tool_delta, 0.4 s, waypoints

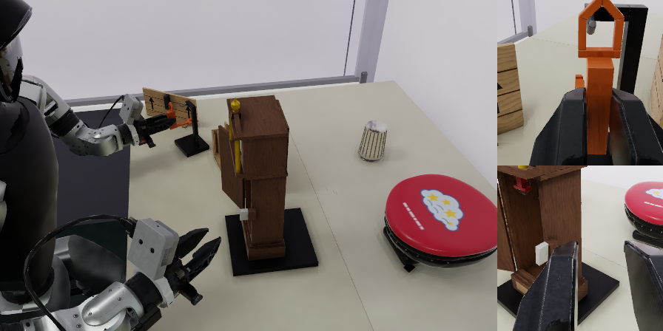R -59 459 414, 65 -1 76, 76 0 -65, 21. L -193 583 907, 85 -2 53, 53 -2 -85, 10. Camera 679, 0 63 78, 100 1 0

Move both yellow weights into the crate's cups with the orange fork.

R500500500500500500500 L493497511502498502490
